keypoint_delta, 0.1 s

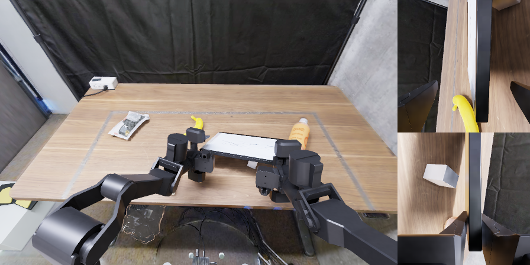R 239 490 336, 4 47 88, -3 -88 47, 9. L 26 536 422, 58 37 72, 1 88 -47, 86. Camera 629, -1 73 68, 100 1 0

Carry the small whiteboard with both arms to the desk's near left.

R500500500500493504500508496 L507508503500494505498501499
